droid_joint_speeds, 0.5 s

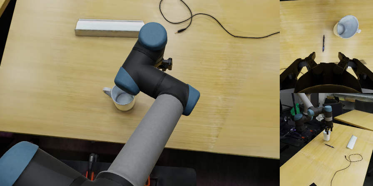R joints -208 -80 112 -126 -88 158, 529 -118 182, 8 0 -100, 11 99 0, 85. Camera 150 -98 1150, 28 1 -96, 4 -100 0

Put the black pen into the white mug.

[0.07, 0.82, -0.76, 0.88, -0.24, 0.23, 0.00]
